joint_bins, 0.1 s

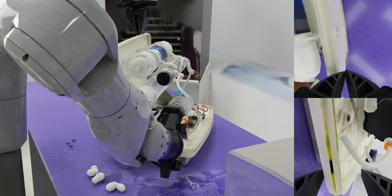R joints 18 -7 -69 -118 -25 10 -17, 403 -218 59, 74 51 -45, 31 33 89, 48. L joints 120 65 -120 -89 -44 -23 -68, 452 179 299, 10 -4 -99, -61 78 -9, 11. Camera -54 -954 468, 41 86 -31, 90 -43 1

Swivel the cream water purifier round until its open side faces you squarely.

125 125 128 129 131 130 126 176 128 128 128 128 128 127 128 141
